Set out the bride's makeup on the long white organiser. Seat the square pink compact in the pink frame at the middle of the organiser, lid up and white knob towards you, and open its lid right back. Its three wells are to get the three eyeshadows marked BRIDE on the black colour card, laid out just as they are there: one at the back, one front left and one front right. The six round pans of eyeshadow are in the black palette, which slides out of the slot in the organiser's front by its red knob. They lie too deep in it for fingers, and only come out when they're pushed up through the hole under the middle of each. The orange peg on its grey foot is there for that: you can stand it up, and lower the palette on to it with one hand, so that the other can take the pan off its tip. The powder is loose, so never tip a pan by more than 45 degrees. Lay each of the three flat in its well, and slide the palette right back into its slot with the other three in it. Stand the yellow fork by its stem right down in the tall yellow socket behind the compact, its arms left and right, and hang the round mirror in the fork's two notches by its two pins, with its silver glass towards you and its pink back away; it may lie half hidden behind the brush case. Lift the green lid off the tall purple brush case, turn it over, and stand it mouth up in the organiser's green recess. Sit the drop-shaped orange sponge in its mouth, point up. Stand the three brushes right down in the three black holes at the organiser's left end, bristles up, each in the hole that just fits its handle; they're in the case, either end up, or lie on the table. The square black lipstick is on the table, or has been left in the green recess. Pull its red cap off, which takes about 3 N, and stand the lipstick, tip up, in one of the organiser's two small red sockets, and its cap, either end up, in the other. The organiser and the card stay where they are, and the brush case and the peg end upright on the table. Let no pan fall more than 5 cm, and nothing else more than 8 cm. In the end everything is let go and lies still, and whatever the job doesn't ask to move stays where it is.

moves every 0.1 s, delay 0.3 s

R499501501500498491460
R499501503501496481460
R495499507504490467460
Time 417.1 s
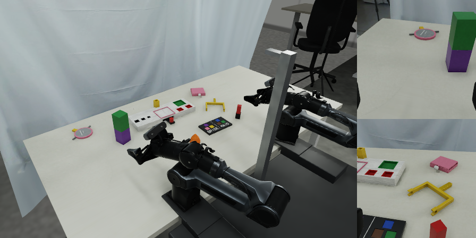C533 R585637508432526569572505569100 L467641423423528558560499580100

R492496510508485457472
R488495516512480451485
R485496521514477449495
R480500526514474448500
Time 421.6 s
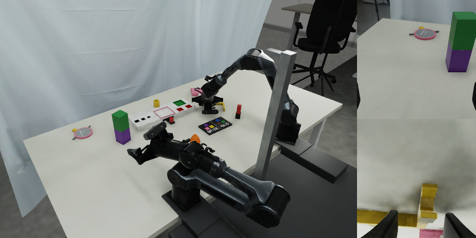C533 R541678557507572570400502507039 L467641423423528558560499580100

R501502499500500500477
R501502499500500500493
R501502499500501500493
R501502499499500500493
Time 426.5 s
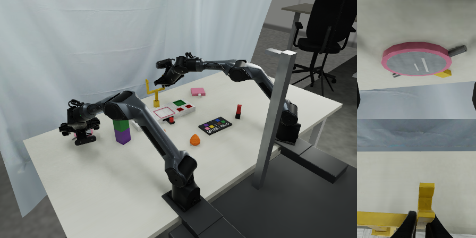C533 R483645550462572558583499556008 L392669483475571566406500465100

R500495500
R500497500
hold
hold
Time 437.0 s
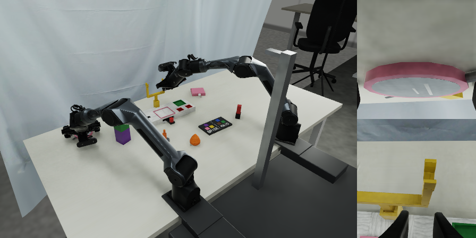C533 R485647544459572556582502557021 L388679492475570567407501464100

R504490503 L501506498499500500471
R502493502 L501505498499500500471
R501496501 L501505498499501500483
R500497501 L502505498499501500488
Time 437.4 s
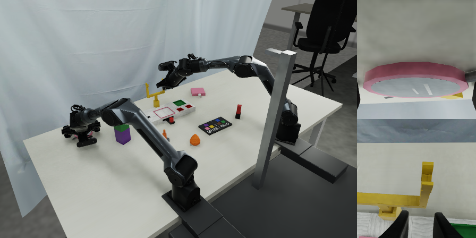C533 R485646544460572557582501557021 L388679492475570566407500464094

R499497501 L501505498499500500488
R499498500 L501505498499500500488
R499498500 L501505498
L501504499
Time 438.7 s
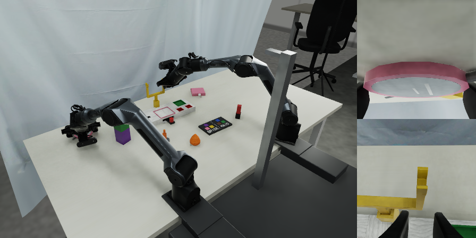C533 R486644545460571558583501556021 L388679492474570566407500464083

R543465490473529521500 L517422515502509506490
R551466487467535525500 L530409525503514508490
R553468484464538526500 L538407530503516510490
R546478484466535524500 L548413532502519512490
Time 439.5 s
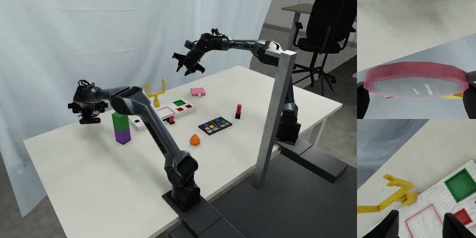C533 R506622538456578545586551496037 L402652501482570569402490485083

R504511500494505501500 L573445528502530516490
R503508501497502500500 L577454527503532517490
R502507501 L580460526504533517490
R502506501 L583469524506535517490
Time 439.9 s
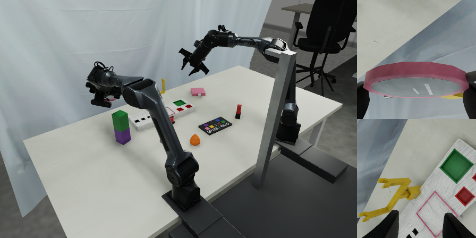C533 R511621536455580541577557473037 L423637511494569572404477513083

R502506501 L585476523507536515490
R501505501 L586483522508537514490
R500503500 L586488520510537514490
L585495517512536513490
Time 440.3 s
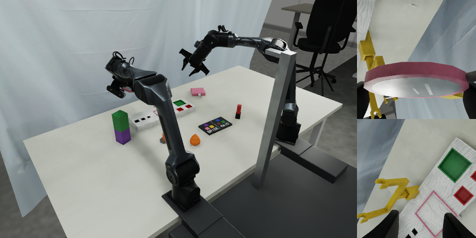C533 R511622536456580540577557471037 L448631520509569572420462547083

L584501515513536513490
L575502513514532512490
L564503512514527511490
L546500509512520508490
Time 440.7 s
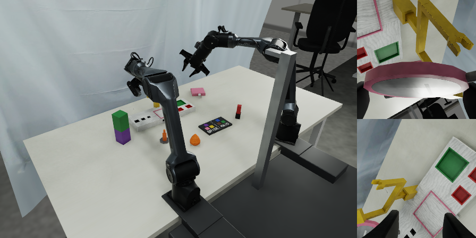C533 R512623536456581540577556470037 L477635527531567568452450572083

L533497507511515506490
L517490505509508503490
L506485505507503501490
L501483504505500500490
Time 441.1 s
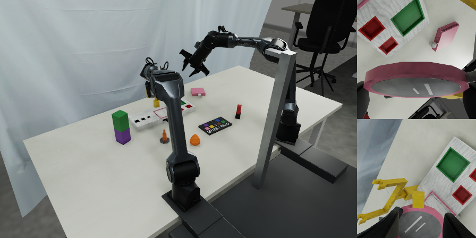C533 R512623536456580540577557470037 L498641529545564562481439577083

L500483504505500500490
L500483504504500500490
L501483504504500500490
L500484503504500500490
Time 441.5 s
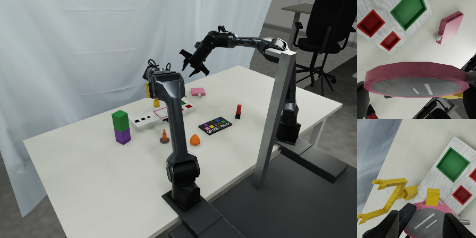C533 R512623536456580540577557470037 L500642529547563562486436576083

L500486502503500500490
L501489501
L500492501
L501496500
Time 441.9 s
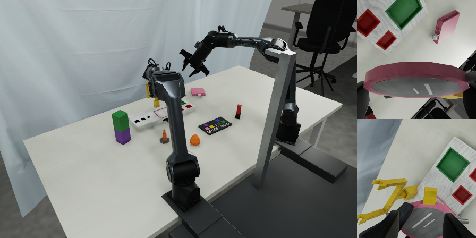C533 R512623536456580540577557470037 L500641530547562563486435575083

hold
hold
hold
hold
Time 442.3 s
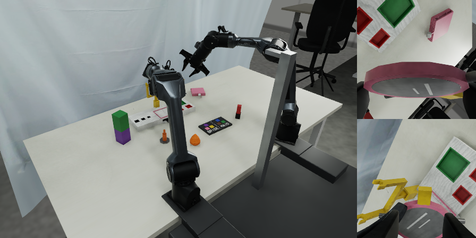C533 R512623536456580540577557470037 L500638530546561564486433573083

R495510504
R490519509
R487527512
R487532514500501499500
R490527513
R492521512
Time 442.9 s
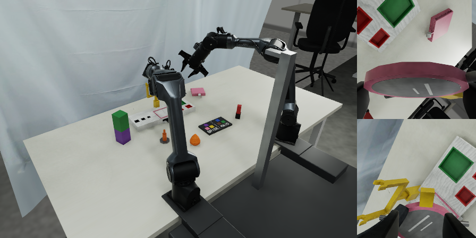C533 R510625537455580540576558471037 L500638530546561564486433573083

R495514510
R496510509
R498506507
R499503506
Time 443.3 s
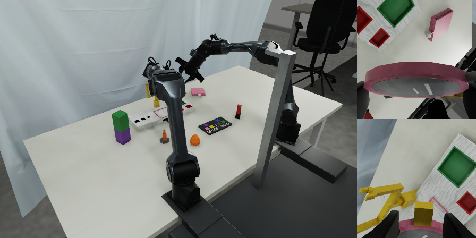C533 R506633540456581539576557469037 L500638530546561564486433573083

R500500506
R500500506
R500500505
R500500505
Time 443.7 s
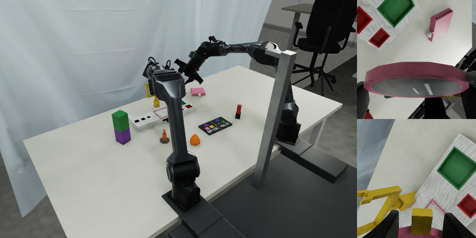C533 R505635541456581539576557469037 L500638530546561564486433573083

R500499504501501500470
R500498503501501500470
R499498502500501500483
R500499501500500500492
R500499501500500500492
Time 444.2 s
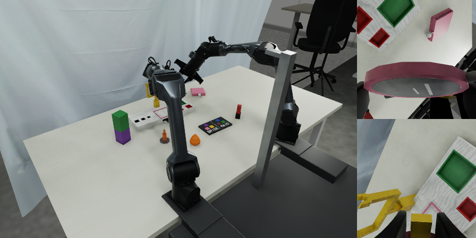C533 R505636541456581540577556469020 L500638530546561564486433573083

R501499500500500500492
hold
hold
hold
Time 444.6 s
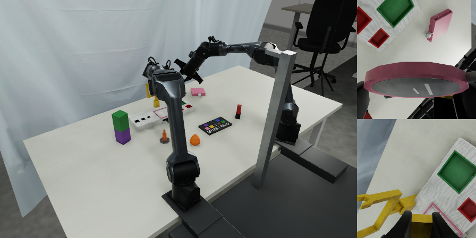C533 R505636542456581540577556469016 L500638531546561564486434573083

hold
R500500500 L500500500500500500514
L500500500500500500514
L500500500500500500510
hold
L497492489499501500500
L494483479499502500500
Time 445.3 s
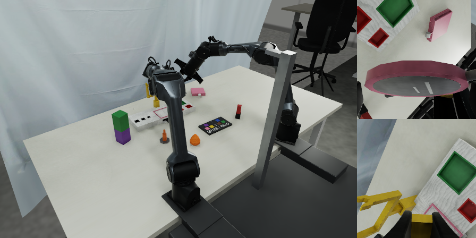C533 R505636542457581540577556469016 L500638531546561565486433573095

R493492504507495497490 L481478472499500500500
R487482509515491495490 L467478471499497500500
R475468514529484490490 L442485476499490500500
R466458516539478486490 L424492480498484499500
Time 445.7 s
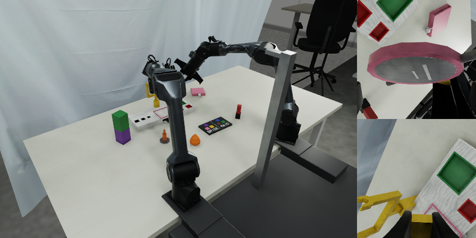C533 R505635542457581540577557470016 L500634527547561564487433573095

R461456512543477484490 L413497480498480499500
R461458507544479483490 L410498479498479499500
R467468502537484486490 L419498478499481499500
R472476498530488488490 L428499478499482499500
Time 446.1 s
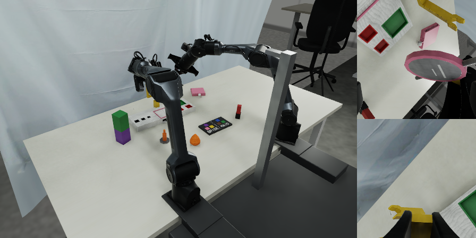C533 R497625548455569557585553501016 L481628520539561569480432571095

R477483497524491491490 L447503482499487498500
R480487496520493493490 L461504486499490498500
R483490495516494495490 L478506492499494498500
R484491494514494496490 L489506496498497498500
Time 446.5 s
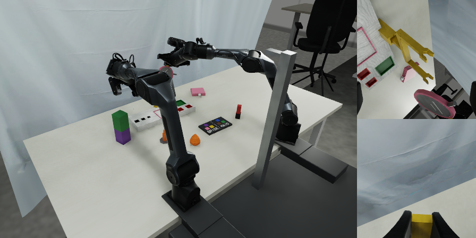C533 R486616550453551572588533535016 L455625513523560576465432564095

R484492493512494497490 L495506499
R484493493511495497490 L496506500
R485495492511495497490 L496507500
R485497492510495497490 L497507499
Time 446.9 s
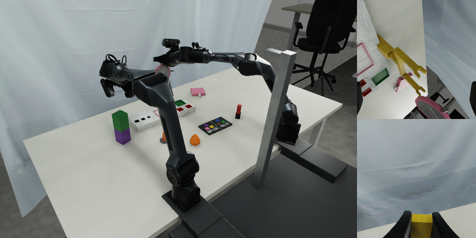C533 R482613550452541577588520544016 L448625510518560577461432562095

R486499492510495497490 L498506499
R486500492509496498490 L499503499
R487501492508496498490 L499502499
R488503492507496498490
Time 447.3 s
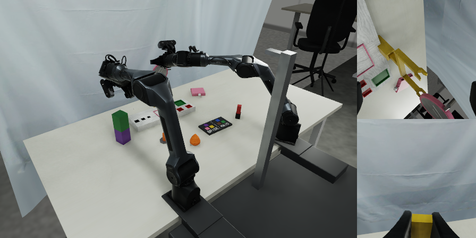C533 R478613549450534579586511550016 L448626511519561577460433563095

R489504492506496499490
R490506492505497499490
R491509493504497498490
R492513493503498498490
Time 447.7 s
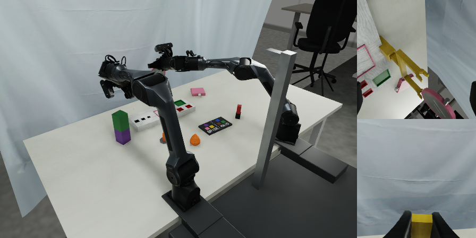C533 R475614548448529580585504553016 L448626510519561577460434563095

R493514494502498498490
R495514494
R496514495
R497514495
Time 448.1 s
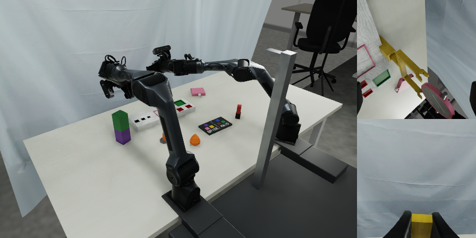C533 R472616547447526581584502555016 L447626510519561577460434563095

R498513496
R498512496
R498508496
R498505496
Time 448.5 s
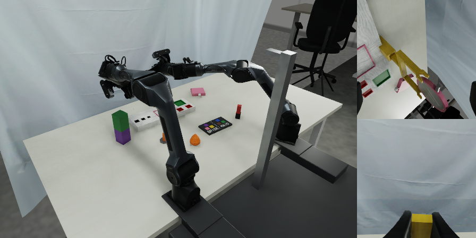C533 R472620547447526580583501555016 L447626510519561577460434563095

R498503495
R499503496
R498503496
R498503496
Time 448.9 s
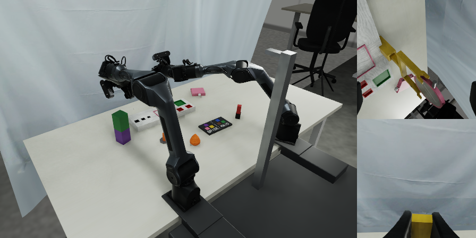C533 R472622547446526580583501555016 L448626510519561577460434563095

R499502496
R499501497
hold
hold
hold
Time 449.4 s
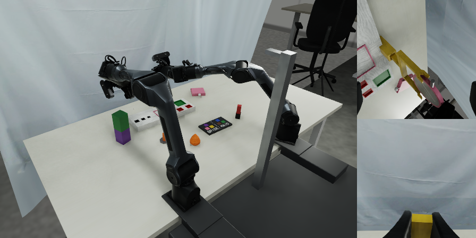C533 R471622546446526580583500556016 L448626510519561577459434563095

hold
R500499499
R500500498500500501490
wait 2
R500502499
R500505500
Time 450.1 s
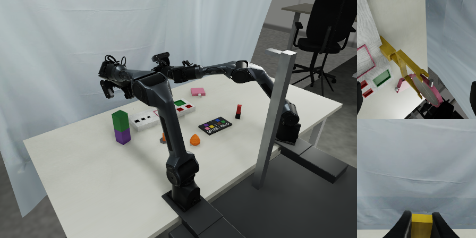C533 R471623545446526580583500556016 L448626510519561577459434563095

R500507500
R500509500
R500511500
R500512500
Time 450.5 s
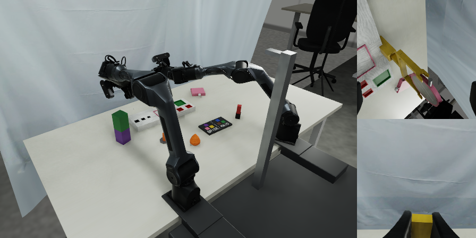C533 R471623545446526580583501556016 L448627510519561577459434563095

R500512500
R500512500
R500509500
R500506500
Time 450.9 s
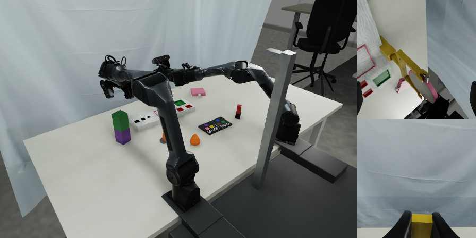C533 R471626545445525580582501557016 L448627510519561577459434563095

R500504500
R500503500
R500503500
R500502500
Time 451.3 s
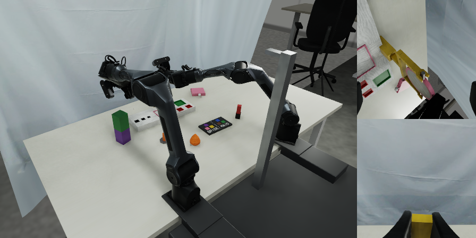C533 R471628545445525580582501557016 L448627510519561577459434563095

hold
hold
hold
R500500500500500500520
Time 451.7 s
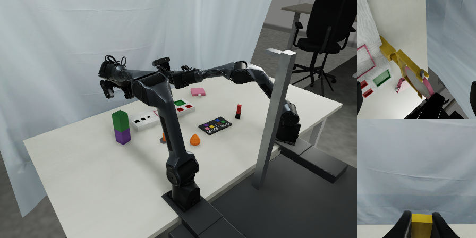C533 R471628545445525580582501557016 L448627510519561577459434563095

R500500500500500500520
R500500500500500500514
hold
R508496493
R516492487501501500500
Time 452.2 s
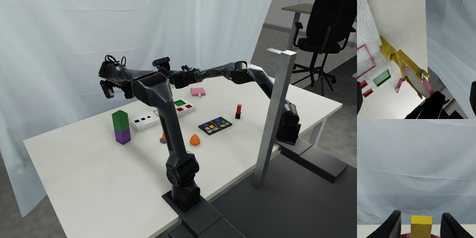C533 R471628545445525580582501557034 L448627510519561577459434563095

R522490480500501500500
R525487476500502501500
R533496488497504499540
R541506501495506497540
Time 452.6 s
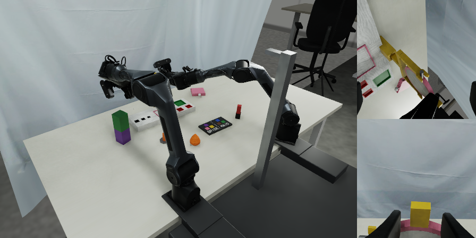C533 R474629542445527579582500557034 L448627510519561577459434563095

R552519517492509495540
R561528530490512494532
R566533539487515494519
R565536541486516494506
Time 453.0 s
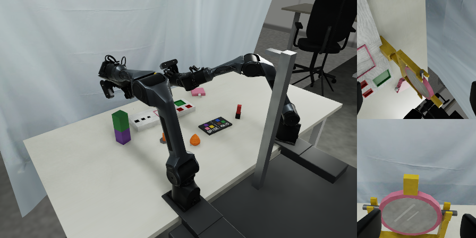C533 R483630536447531579583498556074 L448627510519561577459434563095

R562537543485517495500
R560538543485517495500
R555539547484517496500
R551539550484518496500
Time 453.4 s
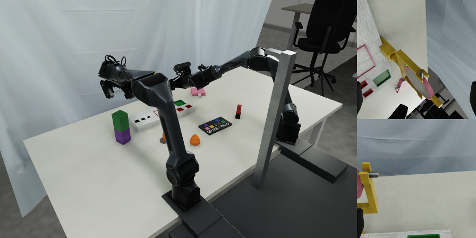C533 R504641548463545581590498543099 L448627510519561577459434563095

R543541555484516497500
R536543559485515499500
R526536557488512500500
R520530552491509501500
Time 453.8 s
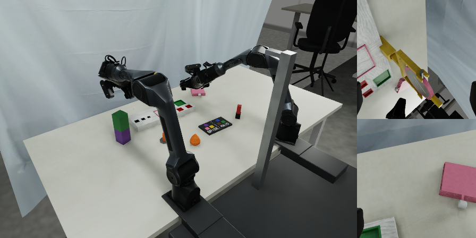C533 R521653563481560578597499525099 L448627510519561577459434563095

R512520538495505501500
R508513527497502501500
R503507515
R500503508
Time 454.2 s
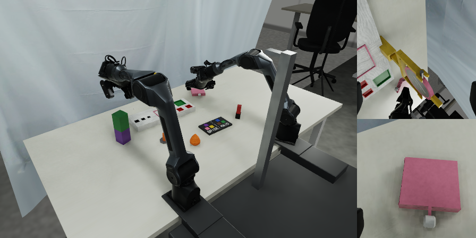C533 R531665581493569572599499511099 L448627510519561577459434563095

R500501504
R500500503
R501500503
R501500503
